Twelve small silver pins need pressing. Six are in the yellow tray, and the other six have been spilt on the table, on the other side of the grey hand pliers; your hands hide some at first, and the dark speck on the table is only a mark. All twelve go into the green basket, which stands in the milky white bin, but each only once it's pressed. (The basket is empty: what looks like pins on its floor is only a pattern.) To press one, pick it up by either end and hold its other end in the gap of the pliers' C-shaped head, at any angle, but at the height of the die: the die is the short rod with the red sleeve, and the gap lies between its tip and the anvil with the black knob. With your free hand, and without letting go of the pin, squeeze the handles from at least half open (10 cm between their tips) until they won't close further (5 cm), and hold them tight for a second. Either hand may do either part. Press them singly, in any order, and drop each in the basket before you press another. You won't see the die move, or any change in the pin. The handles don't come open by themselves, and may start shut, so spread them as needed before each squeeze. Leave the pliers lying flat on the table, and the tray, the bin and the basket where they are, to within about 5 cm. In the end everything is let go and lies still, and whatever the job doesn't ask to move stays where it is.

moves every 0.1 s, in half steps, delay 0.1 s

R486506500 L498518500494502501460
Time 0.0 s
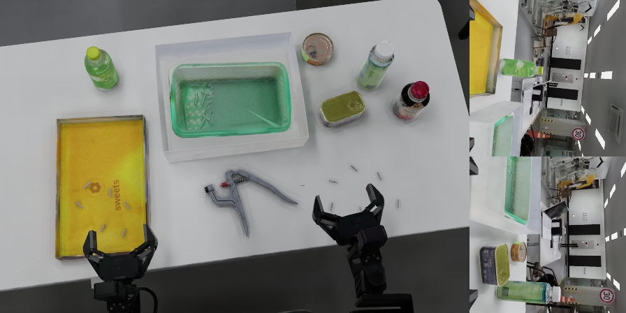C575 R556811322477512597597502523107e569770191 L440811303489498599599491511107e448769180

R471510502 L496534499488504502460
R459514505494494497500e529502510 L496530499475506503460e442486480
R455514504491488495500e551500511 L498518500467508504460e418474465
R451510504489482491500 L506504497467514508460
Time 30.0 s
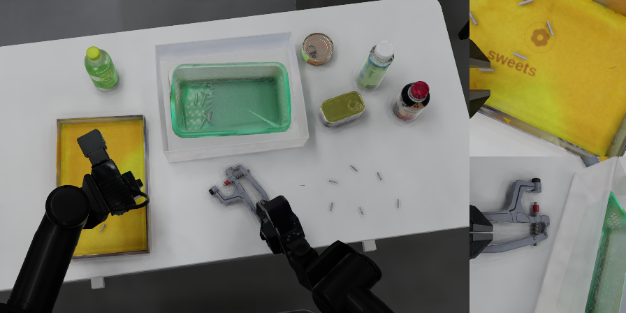C575 R516839314461564566586500550003e591770219 L440831317495599512588498548024e414757236

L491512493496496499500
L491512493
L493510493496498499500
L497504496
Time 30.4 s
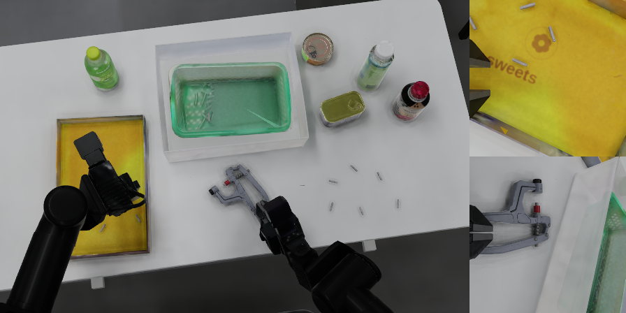C575 R515839314461564566586500551003e590770219 L438833316495599510586499550024e414757236

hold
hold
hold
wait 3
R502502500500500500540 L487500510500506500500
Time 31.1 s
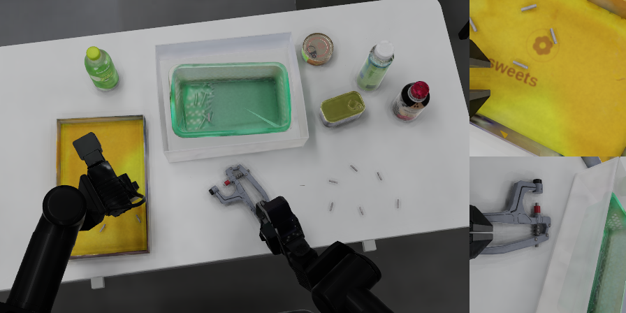C575 R515840314461564566586500551003e590770219 L437834316495599509586500550024e414757237

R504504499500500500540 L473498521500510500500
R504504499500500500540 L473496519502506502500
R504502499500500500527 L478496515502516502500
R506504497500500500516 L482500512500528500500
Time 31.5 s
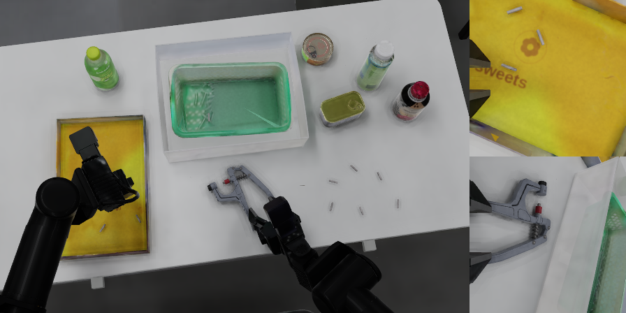C575 R516840314461564566586500551049e590770219 L435834318496599509590499544024e413754240

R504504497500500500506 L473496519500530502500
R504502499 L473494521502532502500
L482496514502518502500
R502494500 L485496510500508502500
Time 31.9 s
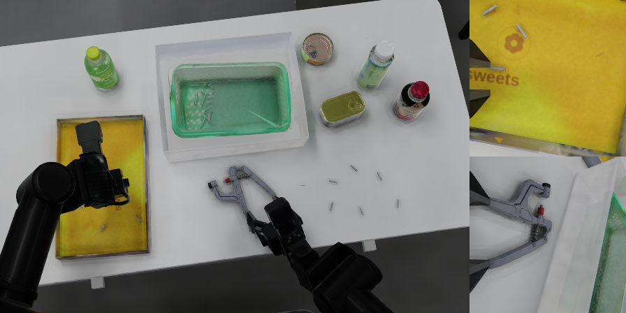C575 R516840314461564566586500551059e591770218 L432834321498599510597499524024e412749246

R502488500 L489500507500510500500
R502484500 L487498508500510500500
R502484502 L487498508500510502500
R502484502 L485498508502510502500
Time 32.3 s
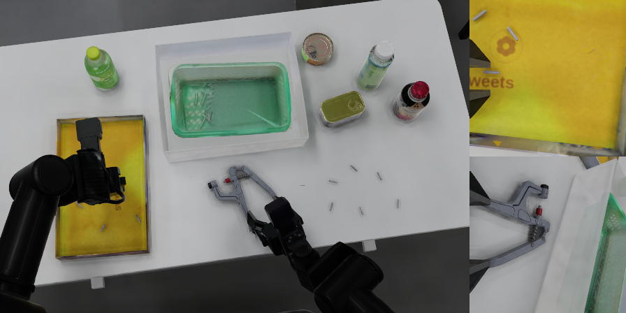C575 R516838313461564566586500551059e592770218 L430834322499600510599499517024e411747249

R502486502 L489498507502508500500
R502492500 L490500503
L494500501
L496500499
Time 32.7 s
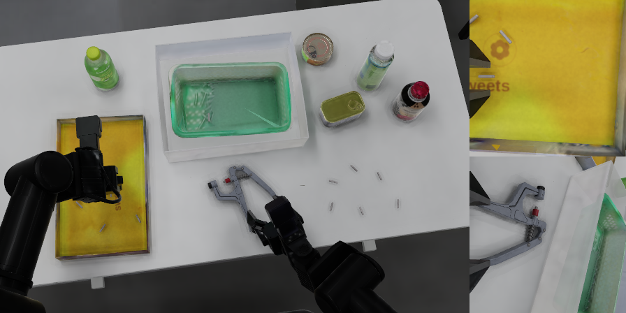C575 R516836313461564566586500551059e592770218 L429834323499599511599499512025e411745251

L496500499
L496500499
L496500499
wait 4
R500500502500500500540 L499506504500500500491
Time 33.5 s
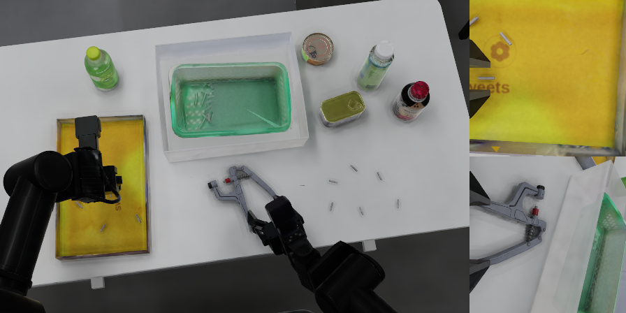C575 R516836313461564566586500551059e592770218 L428834323499599511599500512025e411745251

R500500502500500500540 L499512510500500500491
R494506515500502500536 L500518512500500500493
R487512527500504500517 L504520515
R487508525500504500506 L505514511
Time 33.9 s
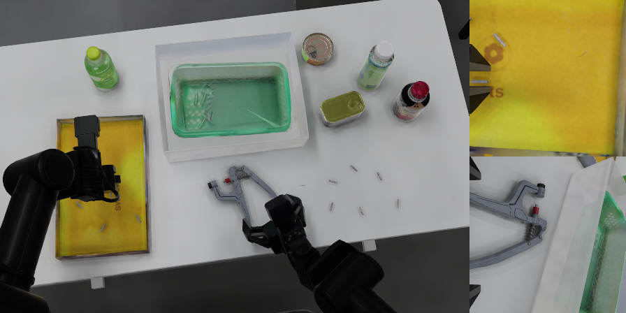C575 R516837315462564566587500550103e591770219 L427837324499599510599500512017e413745253

R487506521 L505510507
R488508519500502500500 L505510505
R488506519 L506510503
R488504515500502500500 L506510503
